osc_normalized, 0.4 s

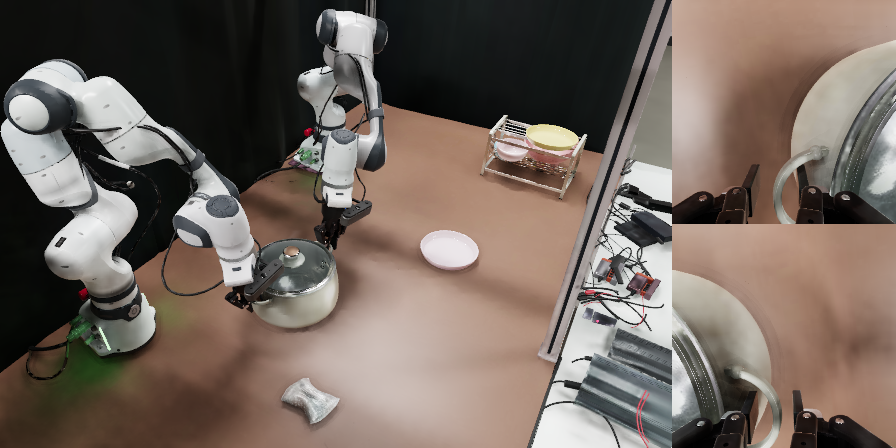R 283 -329 111, 0 17 -99, -14 -98 -17, 32. L 333 -31 109, -3 -17 -98, -15 -97 18, 34. Camera 983 -1078 1122, -41 69 -60, 86 51 0

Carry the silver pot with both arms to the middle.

[0.002, -0.001, 0.002, 0.008, 0.006, 0.003, 0.29, -0.001, 0.002, -0.001, 0.000, 0.001, 0.000, 0.24]
